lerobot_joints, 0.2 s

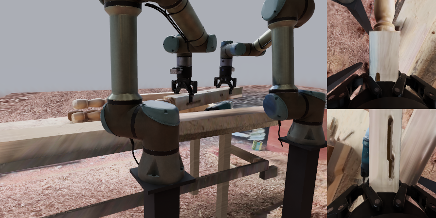R joints 78 -81 105 -114 -90 -124, 538 -348 166, -1 1 -100, -92 -38 0, 77. L joints 35 -89 112 -114 -91 13, 371 58 173, -1 0 -100, 92 38 -1, 77. Camera -649 688 371, 88 -44 -20, -45 -89 0
{"right_j1.pos": 77.7, "right_j2.pos": -81.2, "right_j3.pos": 105.1, "right_j4.pos": -114.1, "right_j5.pos": -89.7, "right_j6.pos": -124.0, "right_grip.pos": 87, "left_j1.pos": 34.5, "left_j2.pos": -88.7, "left_j3.pos": 112.3, "left_j4.pos": -113.9, "left_j5.pos": -90.9, "left_j6.pos": 12.8, "left_grip.pos": 88}

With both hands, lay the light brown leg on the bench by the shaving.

{"right_j1.pos": 79.0, "right_j2.pos": -80.7, "right_j3.pos": 104.7, "right_j4.pos": -114.0, "right_j5.pos": -89.7, "right_j6.pos": -121.9, "right_grip.pos": 41, "left_j1.pos": 36.3, "left_j2.pos": -88.6, "left_j3.pos": 112.3, "left_j4.pos": -113.5, "left_j5.pos": -90.7, "left_j6.pos": 15.5, "left_grip.pos": 42}
